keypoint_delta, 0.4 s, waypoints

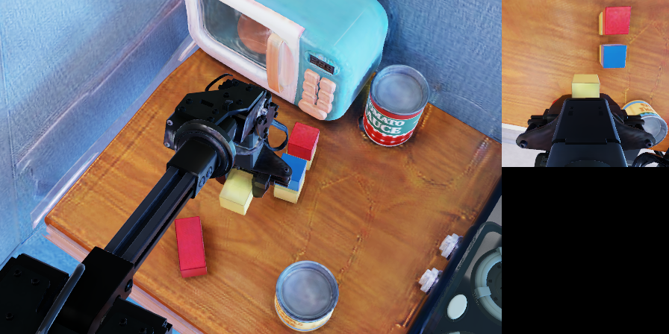R -8 682 295, 1 100 1, 93 0 -38, 29. Camera 781, 0 91 41, 100 0 0

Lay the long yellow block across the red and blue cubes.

R563500549510500497487500507
